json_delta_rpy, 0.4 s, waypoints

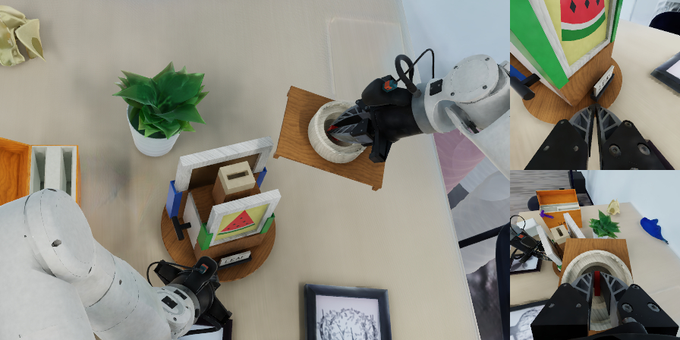R 542 -169 277, 23 59 -77, 96 -29 6, 8. L 385 20 31, 53 -48 -69, -66 -75 1, 0. Camera 11 193 1170, 45 -21 -87, -9 -98 19

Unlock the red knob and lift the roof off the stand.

{"right": {"position": {"x": -0.9, "y": -9.0, "z": -1.1}, "rotation": {"roll": 0.9, "pitch": 0.1, "yaw": -1.6}, "grip": 0.00}, "left": {"position": {"x": -1.6, "y": 3.5, "z": -2.9}, "rotation": {"roll": 0.7, "pitch": 0.4, "yaw": 0.1}}}
